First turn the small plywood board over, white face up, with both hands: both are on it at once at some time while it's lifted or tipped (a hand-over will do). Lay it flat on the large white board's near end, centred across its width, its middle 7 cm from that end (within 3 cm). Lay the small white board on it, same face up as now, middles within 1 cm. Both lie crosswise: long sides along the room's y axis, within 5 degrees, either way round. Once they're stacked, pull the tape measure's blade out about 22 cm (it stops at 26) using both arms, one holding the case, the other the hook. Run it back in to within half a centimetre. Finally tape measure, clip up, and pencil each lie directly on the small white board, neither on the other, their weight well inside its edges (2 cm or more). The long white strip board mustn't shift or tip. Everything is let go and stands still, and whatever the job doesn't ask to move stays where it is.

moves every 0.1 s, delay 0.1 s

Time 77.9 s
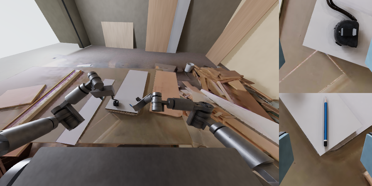C545 R497637352462584539571499570065e585584307 L431632367496596526599500517082e395593308 E500545

hold
hold
hold
hold
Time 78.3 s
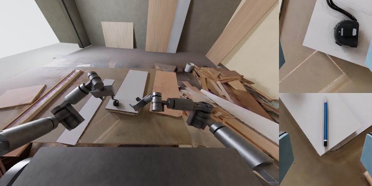C545 R497638352462584539571499570065e585584307 L431632367496596526599500517082e395593308 E500545

done
